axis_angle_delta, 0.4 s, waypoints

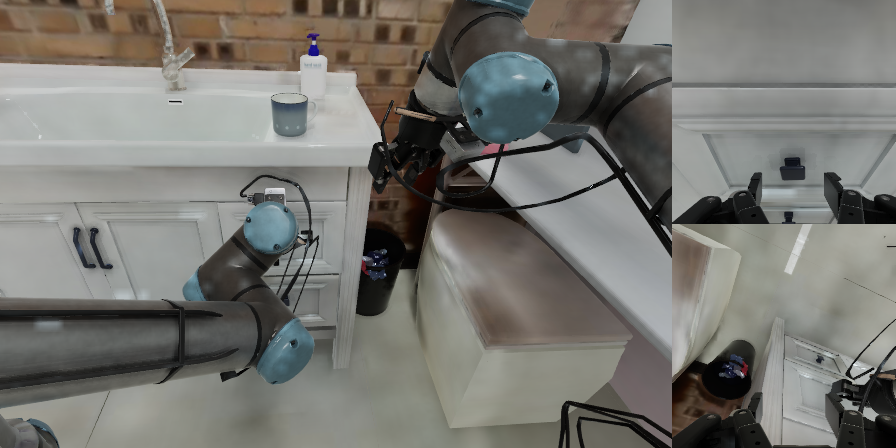R 426 -171 607, 35 15 -93, -39 92 0, 61. L 544 35 393, 74 1 -67, 1 -100 0, 60. Camera -102 -5 897, 81 -11 -58, -10 -99 5

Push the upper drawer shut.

right position: 0.0 -0.1 0.0; rotation: 0.23 0.47 -0.85 0.2; gripper: 6.0
left position: -2.7 0.0 1.9; rotation: -0.02 -0.60 -0.80 0.2; gripper: 6.0
